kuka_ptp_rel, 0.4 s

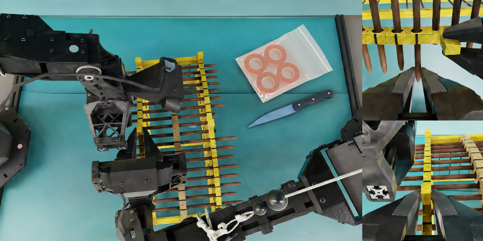R joints 22 49 -37 -69 99 108, -3 83 190, 94 11 -31, 10 -99 -5, 9. L joints 8 -1 16 -5 76 4, 24 125 176, -9 1 -100, -99 -9 9, 4. Camera -135 6 694, 29 1 -96, 0 -100 -1

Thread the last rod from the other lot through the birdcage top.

R: PTP_REL {A1 0.02, A2 -0.06, A3 0.00, A4 -0.02, A5 0.01, A6 0.05}
R: GRIP(0.0)
L: PTP_REL {A1 0.07, A2 0.71, A3 -0.89, A4 -0.10, A5 0.15, A6 -0.22}
L: GRIP(16.2)
